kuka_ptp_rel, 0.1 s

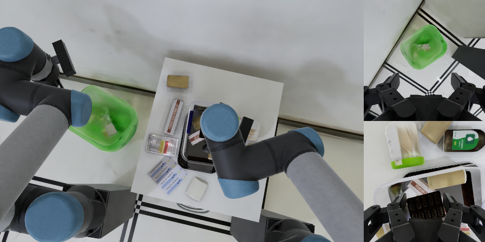R joints -153 -93 136 -138 -95 129, 291 -40 93, 12 -4 -99, -97 21 -12, 59. L joints -183 -96 138 -132 -90 54, 353 427 85, 0 0 -100, -84 -54 0, 85. Camera 125 27 1003, 19 3 -98, 16 -99 0

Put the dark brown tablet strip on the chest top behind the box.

R: PTP_REL {A1 -2.06, A2 0.45, A3 -4.41, A4 7.64, A5 0.66, A6 -1.29}
R: GRIP(43.2)
